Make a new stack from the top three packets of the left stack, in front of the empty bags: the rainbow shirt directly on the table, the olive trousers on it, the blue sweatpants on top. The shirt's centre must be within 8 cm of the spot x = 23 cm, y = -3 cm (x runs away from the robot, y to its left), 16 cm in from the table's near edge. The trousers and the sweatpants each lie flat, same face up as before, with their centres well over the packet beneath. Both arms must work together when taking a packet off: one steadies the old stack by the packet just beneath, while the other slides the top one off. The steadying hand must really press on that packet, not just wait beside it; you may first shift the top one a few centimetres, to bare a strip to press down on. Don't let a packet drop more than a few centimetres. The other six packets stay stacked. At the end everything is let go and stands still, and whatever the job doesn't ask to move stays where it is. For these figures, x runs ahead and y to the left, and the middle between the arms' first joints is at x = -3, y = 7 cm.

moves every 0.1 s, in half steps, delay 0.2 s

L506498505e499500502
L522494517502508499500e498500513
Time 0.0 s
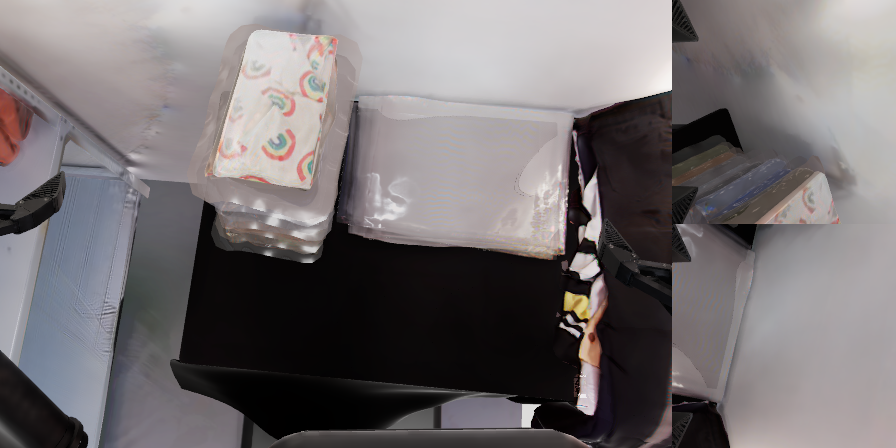C575 R599661300487558580599500516103e577649179 L407657318536556575589504454104e434655214

L544486535504516501500e493498527
L566476554506522500500e489496541
L588468566507530502500e487494554
L606462571507536504500e484490565
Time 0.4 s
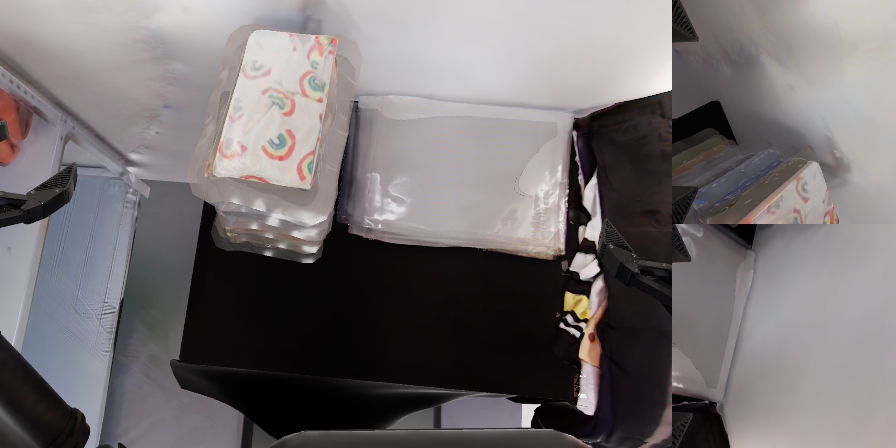C575 R599661300487558580599500516103e577649179 L415655324543554572584504446104e433654219

L619456572508540506500e482486574
L630454566507544510500e481480578
L636454558506548515500e480474583
L637458548506548519500e479468585
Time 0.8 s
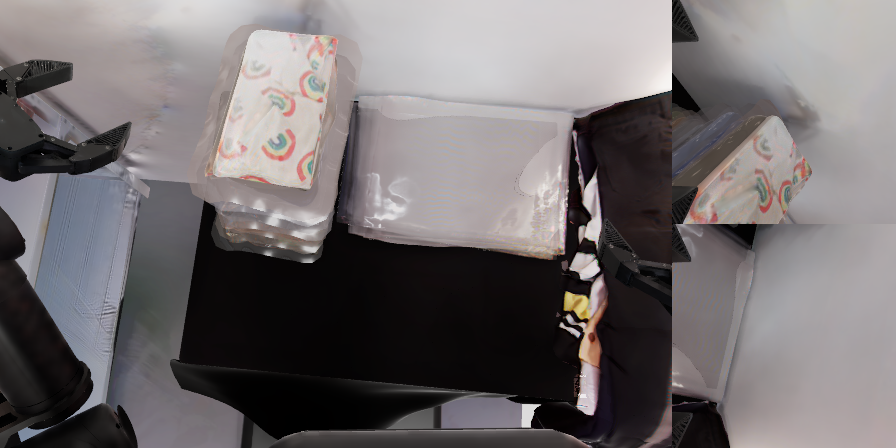C575 R599661300487558580599500516103e577649179 L439648338560554560566510425104e430651232

L630466537505548524500e479462583
L620478525504548528500e478454581
L603490516501544533500e477448578
L583502507500540537500e476444574
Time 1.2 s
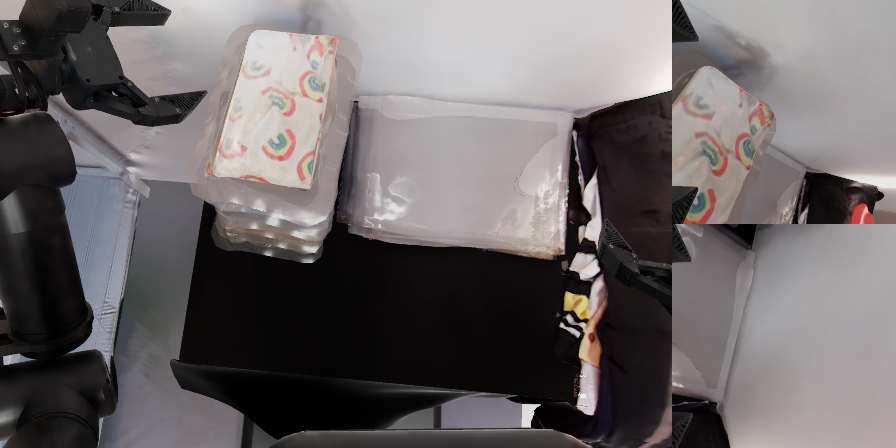C575 R599661300487558580599500516103e577649179 L466643345568563538534520408104e426644248

L559514503499536540500e476440567
L534526501496532543500e474436562
L507532502496528545500e475434555
L482534503495522545500e474436547
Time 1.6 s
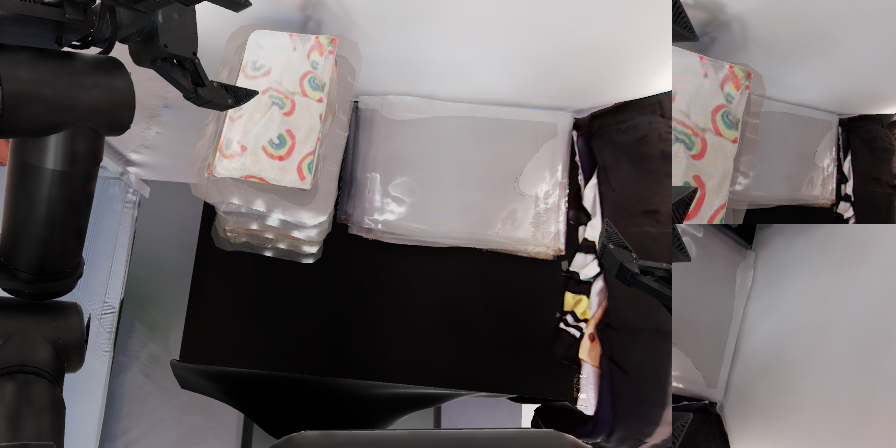C575 R599661300487558580599500516103e577649179 L480647345556581519501522402104e421633261

L461536503494516543500e474438539
L446534507493512542500e474440533
L431530508493508540500e476444526
L425524507494506537500e476448519
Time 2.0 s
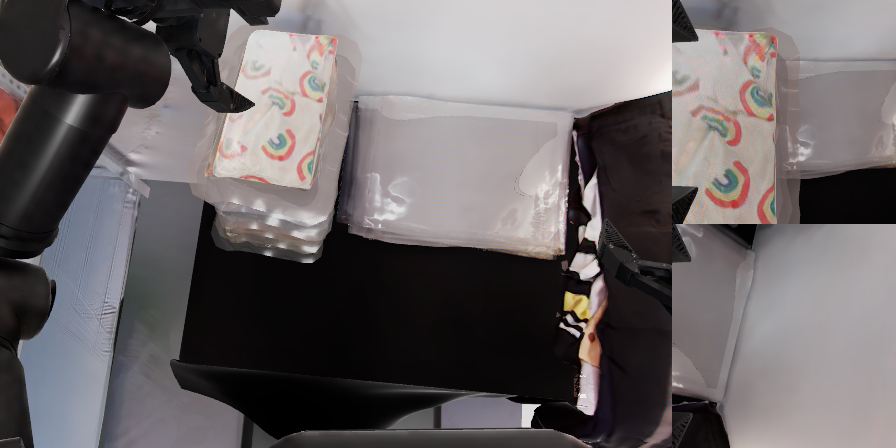C575 R599661300487558580599500516103e577649179 L475655345530595508482514403104e416622270

L424518505495502533500e479454514
L429514506495500526500e482462509
L439508505496500522500e485468506
L453504503496498516500e489476505
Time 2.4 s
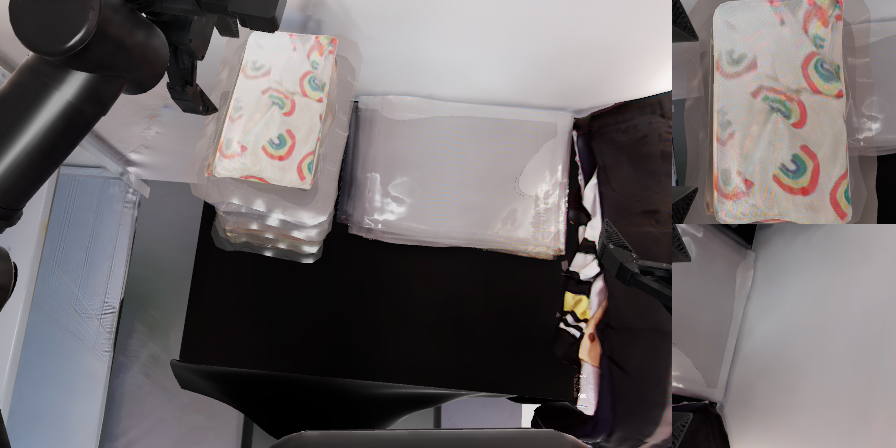C575 R599661300487558580599500516103e577649179 L461661346508600503477505403104e413613273

L471500502498498509500e492486502
L486498502e496494501
L494498500
hold
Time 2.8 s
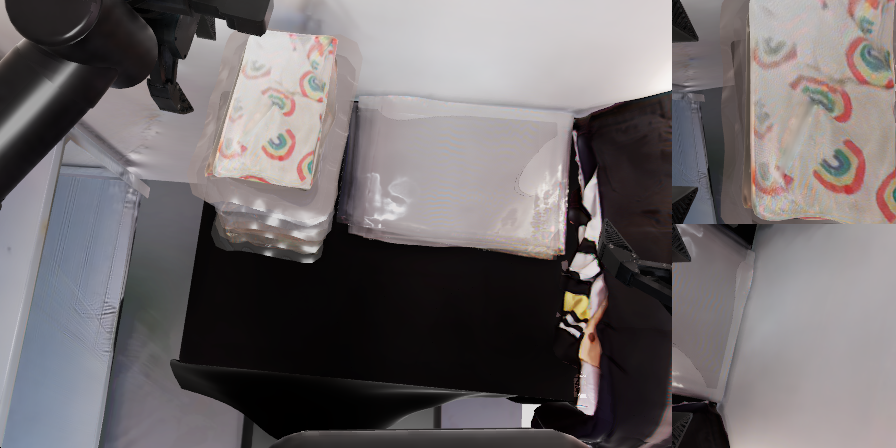C575 R599661300487558580599500516103e577649179 L455661346501600501478501402104e411609274

hold
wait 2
R495500504e500500500
R481504512501496504500e499502504
R459506524505490509500e500502506
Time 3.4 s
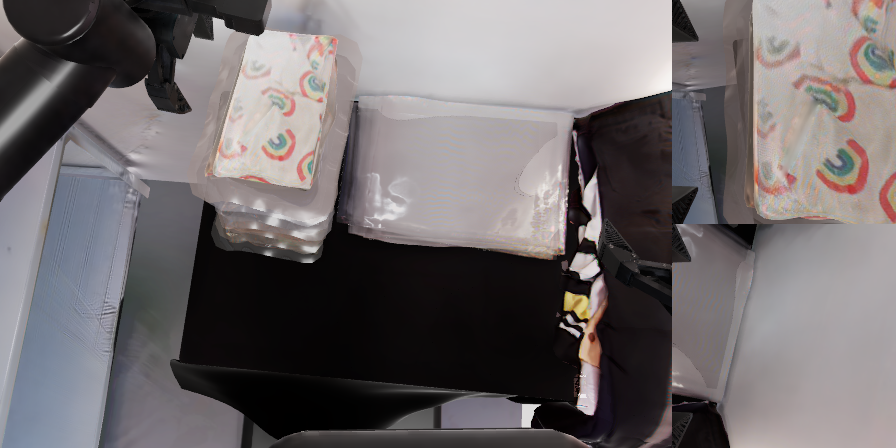C575 R599662300487558580599500516103e577649179 L454661346500600501478501402104e411609274

R441508534508488512500e499504511
R424508541509484516500e500506515
R406508548508482521500e500508521
R392504552509482524500e501508525
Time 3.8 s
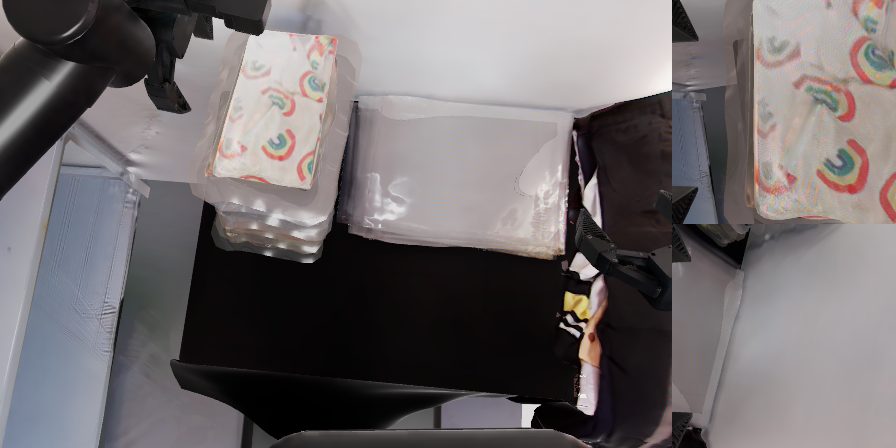C575 R587663306475552582597508525103e577650181 L454661346500600501478501402104e411609274

R378494552513480530500e500508523
R372490548512482534500e498508523
R371486544511484536500e498508528
R370480540507486540500e498508530
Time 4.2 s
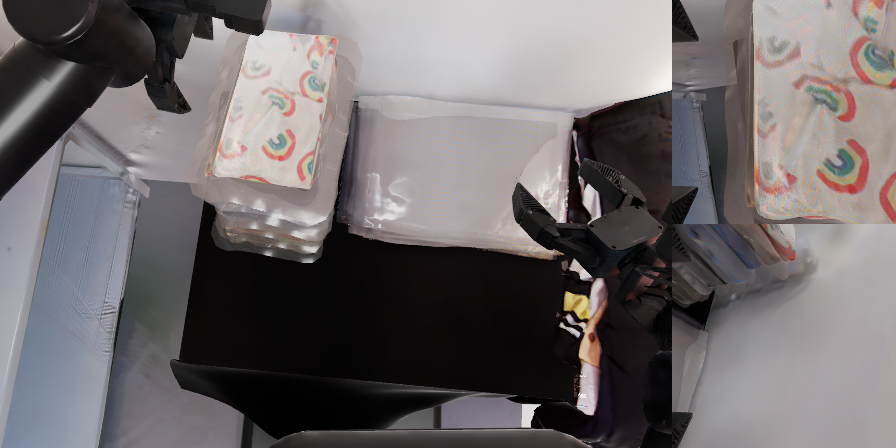C575 R563662317455537581589525538103e577651186 L454661346500600501478501402104e411609274

R373478537504488543500e499508532
R380476533503490545500e498508530
R391480528496494545500e498506528
R403486524490498545500e498506528
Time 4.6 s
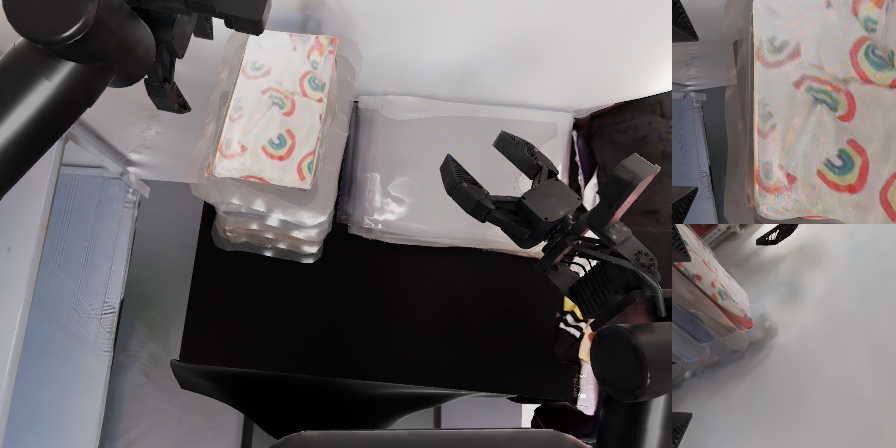C575 R537656325440516578573550546103e577653191 L454661346500600501478501402104e411609274

R413494523486500544500e498504528
R423508521479500544500e500504527
R432520518476502538500e500504527
R442532517472502533500e499504525
